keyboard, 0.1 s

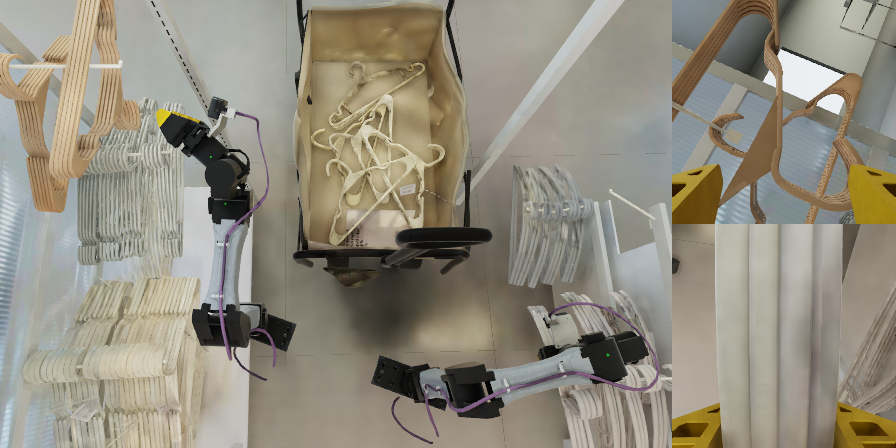R 518 1108 -11, 12 99 -3, 98 -11 16, 40. L -329 829 459, -74 -29 61, 0 90 43, 61. Camera 1658, 0 96 27, 100 -1 0

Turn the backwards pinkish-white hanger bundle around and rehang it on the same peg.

R> d11 w1 x40 L> x1
